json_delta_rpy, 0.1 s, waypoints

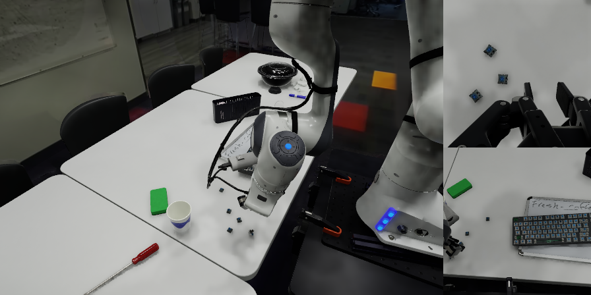R 326 81 82, 26 -28 -92, -68 -73 4, 34. Camera 154 567 689, 41 -68 -60, -87 -50 -2

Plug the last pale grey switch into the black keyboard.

{"arm": {"position": {"x": -10.8, "y": 33.3, "z": -17.4}, "rotation": {"roll": 1.1, "pitch": -0.6, "yaw": 11.5}, "grip": 0.38}}
